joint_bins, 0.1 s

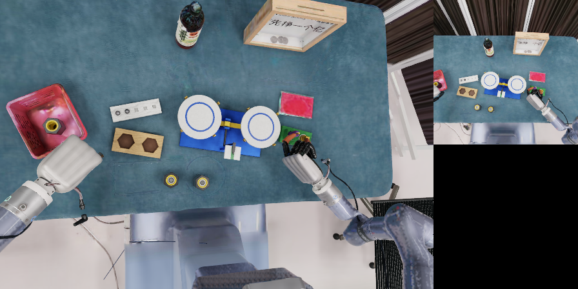R joints 49 -99 -35 -69 -72 99 -84, 404 -221 95, 78 -27 -56, 34 94 2, 33, tips -14 95 124, -27 129 139, -29 76 89, -43 78 74, -58 79 61. L joints 3 -73 -74 -72 29 -53 103, 336 366 150, -18 -18 -97, 69 -72 0, 0, tips 2 100 108, 24 105 137, 23 80 76, 40 82 68, 57 81 60. Camera 350 246 894, 5 -25 -97, -3 -97 25

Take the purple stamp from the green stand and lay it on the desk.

125 124 127 138 127 127 128 78 128 128 128 128 128 128 128 128 128 128 128 128 128 128 128 128 128 128 128 128 128 128 0 128 128 128 128 128 128 128 128 128 128 128 128 128 128 128
